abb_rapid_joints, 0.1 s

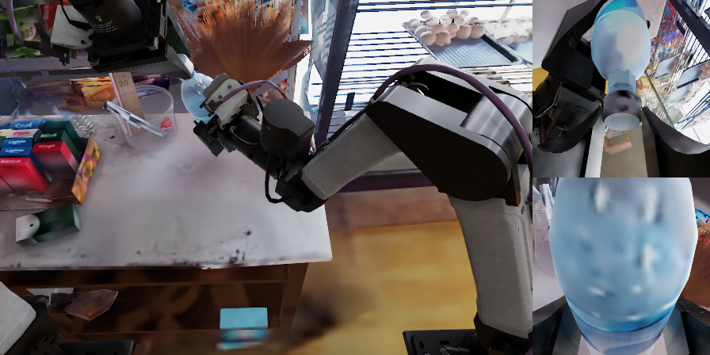R joints 48 125 60 72 1 -23, 402 101 132, 69 72 11, 63 -67 39, 61. L joints -21 97 107 -77 5 -111, 348 125 268, 33 -23 -92, 94 2 34, 31. Camera -87 18 546, 62 -3 -78, -3 -100 2
T_ROB_R: MoveAbsJ [47.6,125.3,59.8,71.8,1.2,-22.9], vmax, fine, tool0;
T_ROB_R: g_MoveTo 61.0;
T_ROB_L: MoveAbsJ [-20.6,97.4,107.4,-76.9,5.4,-110.9], vmax, fine, tool0;
T_ROB_L: g_MoveTo 31.0;

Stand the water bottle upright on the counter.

T_ROB_R: g_MoveTo 20.1;
T_ROB_L: MoveAbsJ [-20.6,98.4,107.2,-76.5,5.8,-109.8], vmax, fine, tool0;
T_ROB_L: g_MoveTo 0.0;
